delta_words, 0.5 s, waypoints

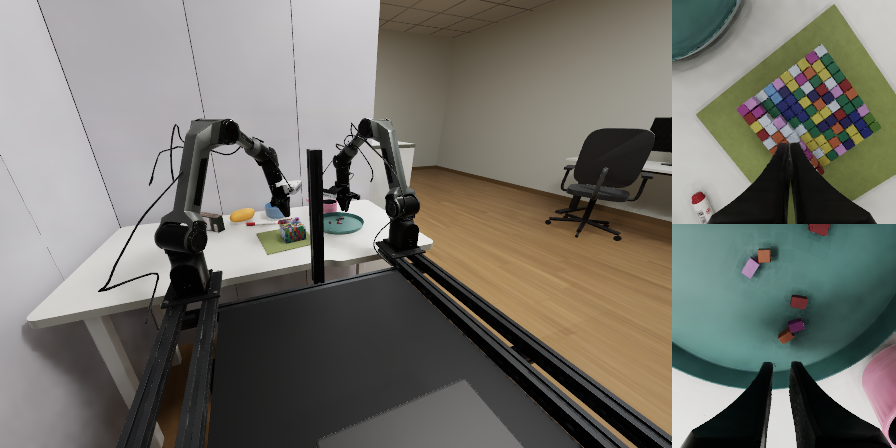R 41 389 1096, 7 99 8, -80 1 60, 12. L -190 344 910, 25 97 -1, -12 3 -99, 0. Camera 442, 0 39 92, 100 0 0

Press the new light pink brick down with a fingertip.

R right 7 down 20 away 3 tipnear 6 cw 6 tipleft 4 close 1 L right 2 down 1 near 1 tipaway 0
